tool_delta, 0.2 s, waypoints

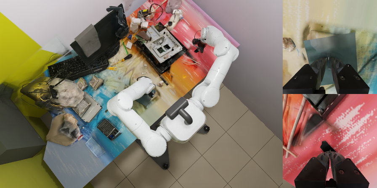R 484 1478 694, 0 100 -1, 7 1 100, 2. L 22 1453 306, 0 100 0, -67 0 -74, 9. Camera 1494, -1 98 20, 100 1 0

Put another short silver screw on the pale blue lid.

R500499499500500500515 L499502501499500500491
